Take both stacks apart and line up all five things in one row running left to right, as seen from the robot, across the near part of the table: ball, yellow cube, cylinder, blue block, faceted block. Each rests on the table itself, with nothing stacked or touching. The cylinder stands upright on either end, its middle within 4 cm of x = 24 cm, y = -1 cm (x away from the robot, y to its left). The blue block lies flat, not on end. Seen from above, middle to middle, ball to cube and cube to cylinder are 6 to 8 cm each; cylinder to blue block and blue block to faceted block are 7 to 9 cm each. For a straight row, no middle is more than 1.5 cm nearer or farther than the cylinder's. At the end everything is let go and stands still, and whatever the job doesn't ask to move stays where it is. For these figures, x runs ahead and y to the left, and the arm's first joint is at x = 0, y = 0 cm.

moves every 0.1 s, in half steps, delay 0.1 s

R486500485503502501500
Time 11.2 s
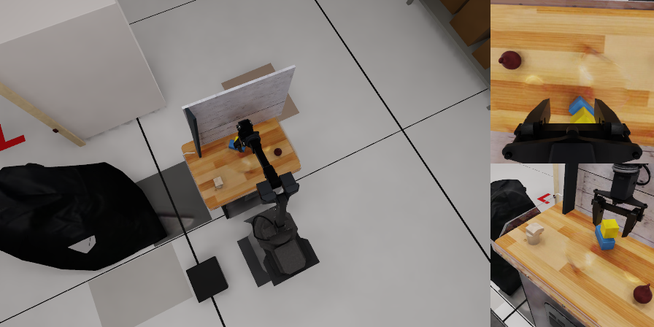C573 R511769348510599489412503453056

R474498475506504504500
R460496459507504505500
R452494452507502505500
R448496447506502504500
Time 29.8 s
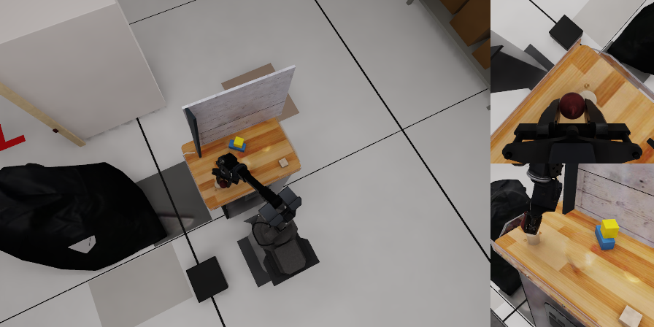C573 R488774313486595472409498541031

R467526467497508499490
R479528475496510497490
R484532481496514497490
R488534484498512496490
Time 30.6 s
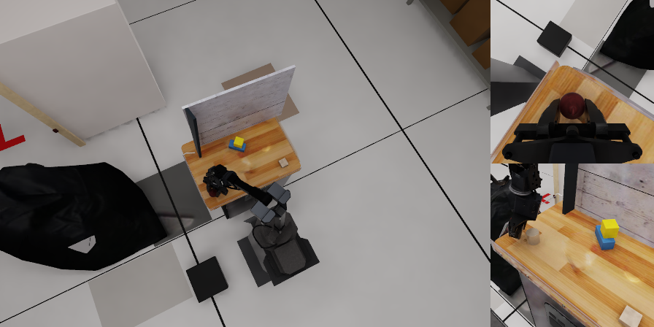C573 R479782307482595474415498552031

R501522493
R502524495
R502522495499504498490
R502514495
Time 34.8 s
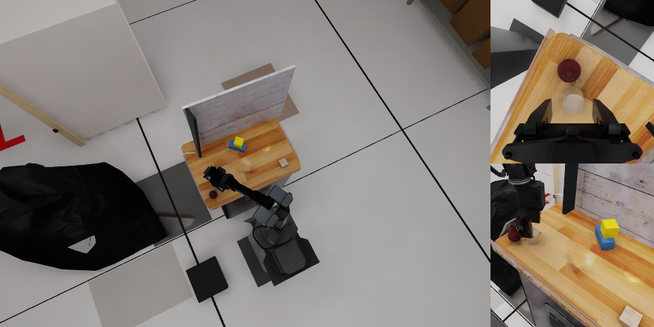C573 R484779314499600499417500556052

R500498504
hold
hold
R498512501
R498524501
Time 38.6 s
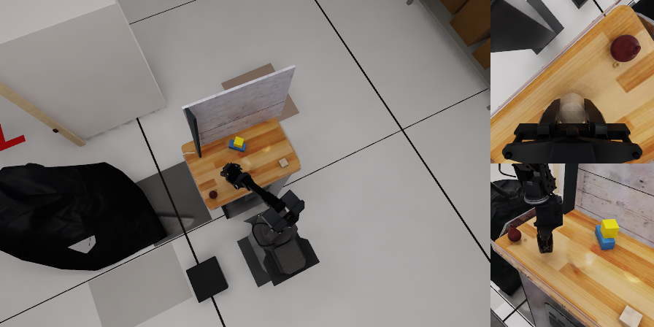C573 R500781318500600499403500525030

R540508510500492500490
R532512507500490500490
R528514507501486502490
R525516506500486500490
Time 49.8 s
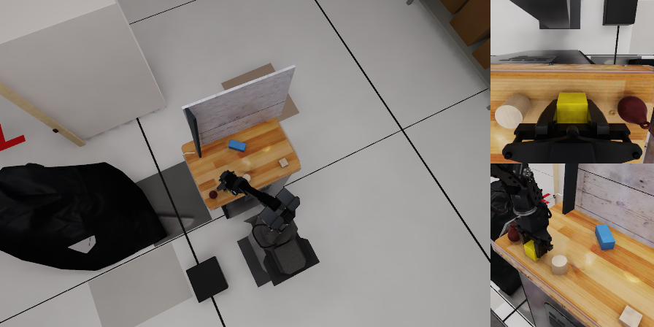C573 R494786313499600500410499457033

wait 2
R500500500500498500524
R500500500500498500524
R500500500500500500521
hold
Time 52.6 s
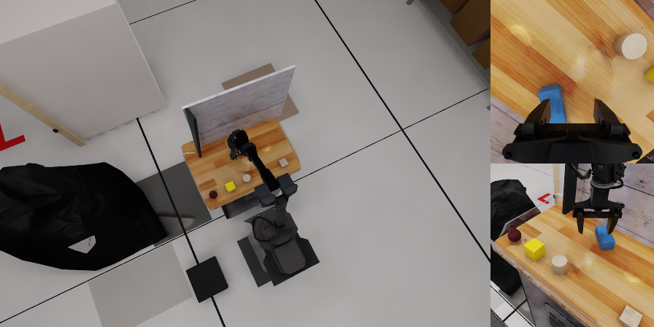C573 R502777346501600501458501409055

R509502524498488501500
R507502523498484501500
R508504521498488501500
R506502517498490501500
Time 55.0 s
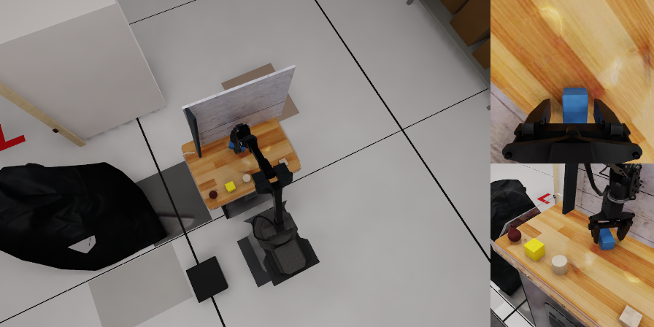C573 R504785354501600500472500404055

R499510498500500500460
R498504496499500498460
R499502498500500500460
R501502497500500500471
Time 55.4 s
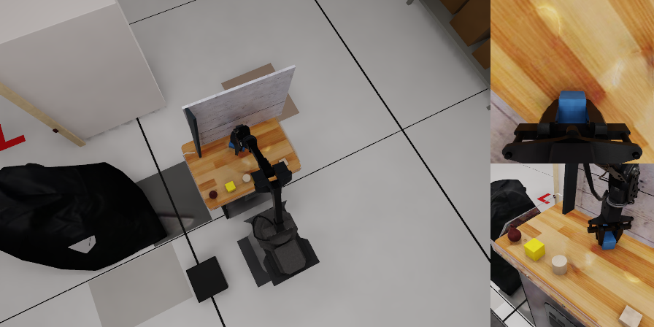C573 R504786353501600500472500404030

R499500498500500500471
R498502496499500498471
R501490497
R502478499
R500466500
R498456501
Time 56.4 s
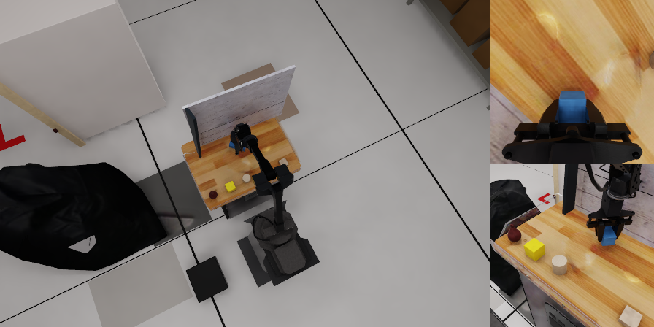C573 R505782352501600498472498404030

R499490503
R500490504
R499492503
hold
hold
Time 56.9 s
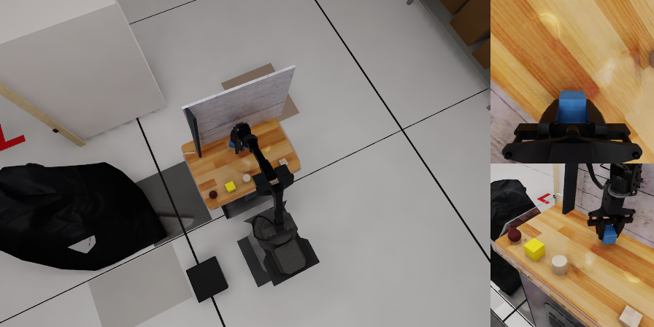C573 R504781353501600498472499404030

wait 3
R513500489500516500490
R524502475500532500490
R538500459500538500490
R550502452501538502490
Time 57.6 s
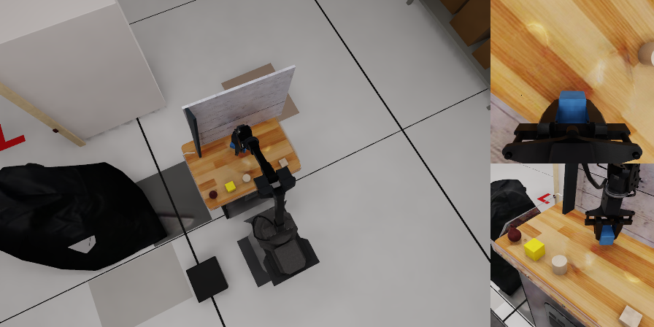C573 R506781349501600498460498409030

R536500469501524502490
R538502468502524499490
R546504458502534499490
R535504467500524500490
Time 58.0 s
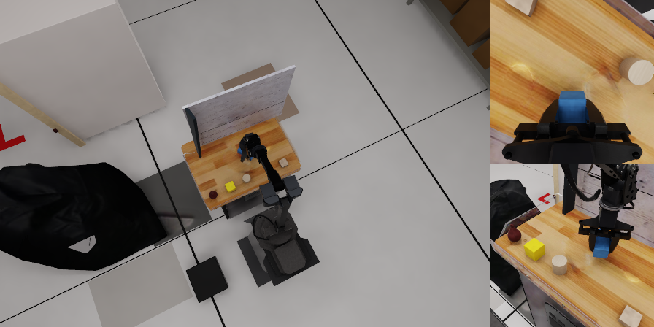C573 R514781342500600498442498419030

R539502470502524499490
R546506458502532499490
R537506467500524500490
R532506474502522499490
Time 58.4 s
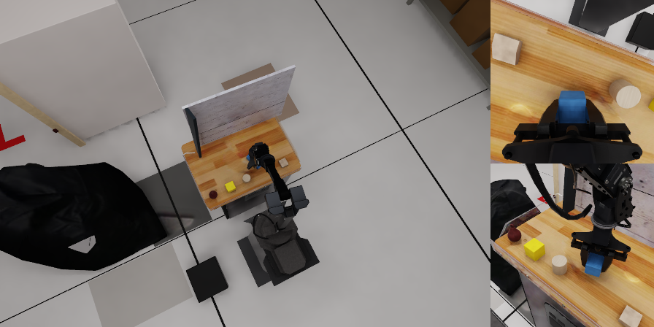C573 R521781334500600497428498430030

R533508471502524499490
R535510467500524500490
R524506482502516499490
R518508487502518499490
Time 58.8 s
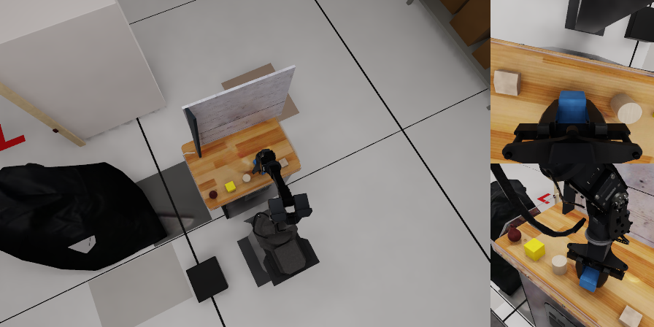C573 R526782329499600498419498441030

R515512486502520499490
R516516483500518500490
R514514487500514500490
R511510490500512500490
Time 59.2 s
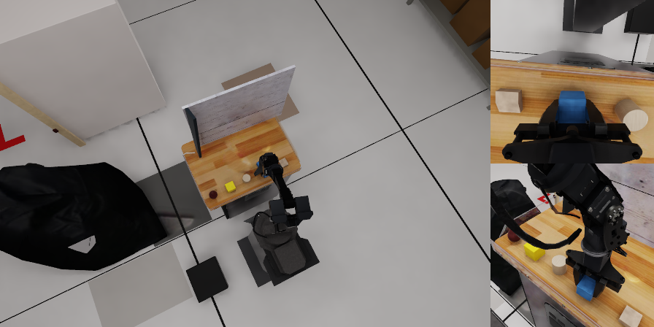C573 R529784327499600498413498451030

R508512494500508500490
R505516497
R503520496
R503514496
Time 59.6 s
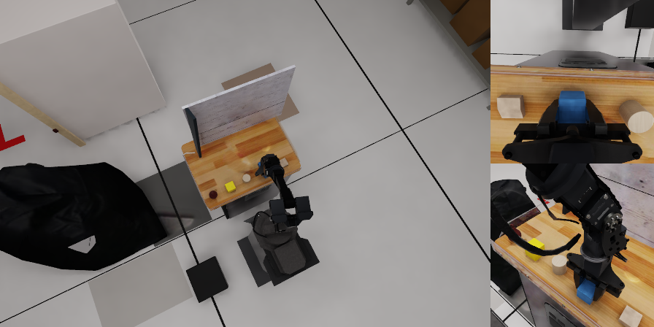C573 R529785327499600500411499454030

R502510495
R504508494
R503506496
R502506495
R502506495
R503506496
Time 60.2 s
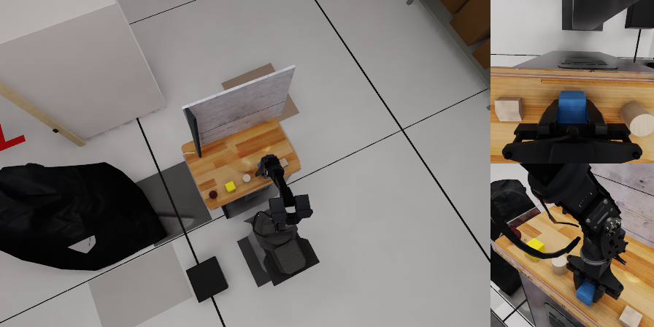C573 R530786327499600500411499454030

hold
hold
R500502500500500500527
R500502500500500500527
R501502497499500498523
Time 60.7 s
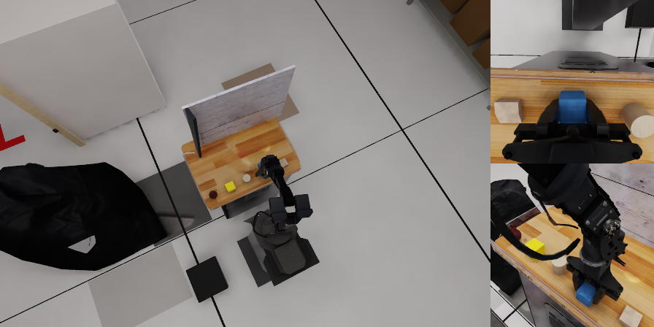C573 R530787327499600500411499455041

R500498500500500500506
hold
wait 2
R500484500
R500470500
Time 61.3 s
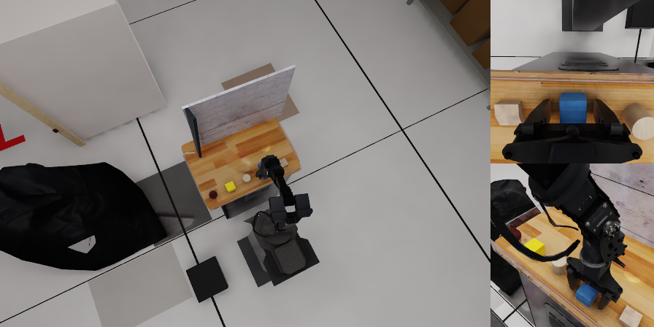C573 R530787326499600499410499456055

R498444501
R498422505
R498410510506500499500
R499412507
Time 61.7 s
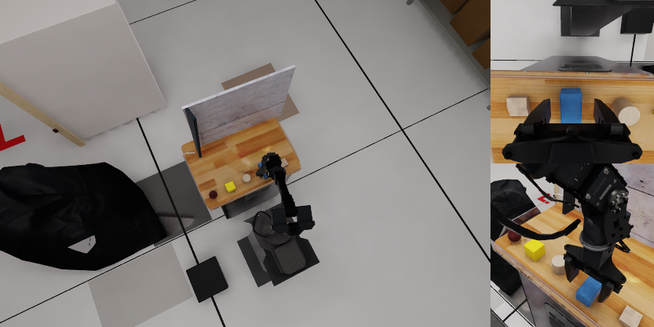C573 R530777325500600496410498455055

R499434507
R499454507
R499476503
R499488503
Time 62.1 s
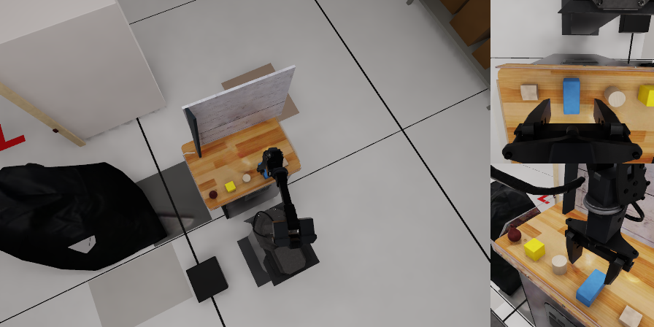C573 R530766326499600498411498455055

R501494502
R501496502
R499496503
R498494501
R498496501
hold
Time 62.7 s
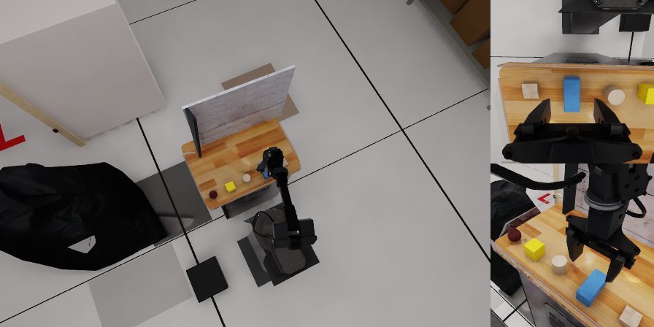C573 R530765326499600498410498456055

hold
hold
hold
hold
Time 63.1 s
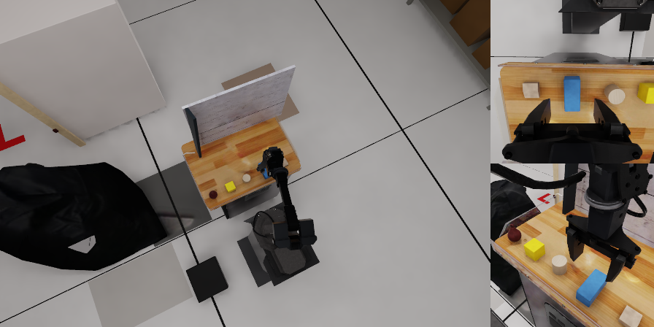C573 R530765326499600498410499456055

hold
hold
hold
hold
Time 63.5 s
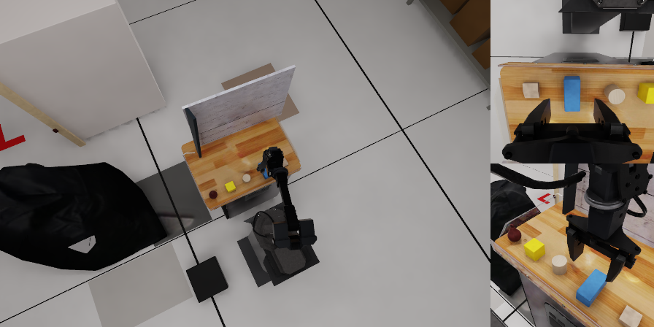C573 R530765326499600498410499456055

hold
hold
hold
hold
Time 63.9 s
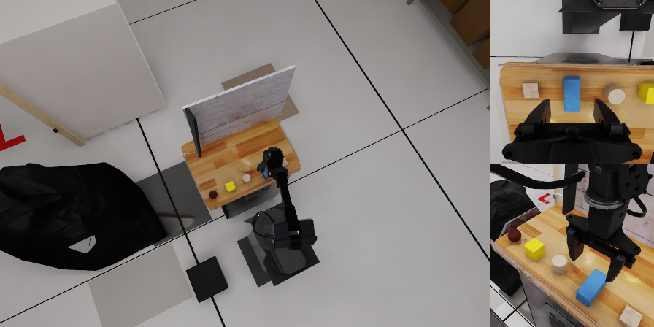C573 R530765326499600498410499456055

done
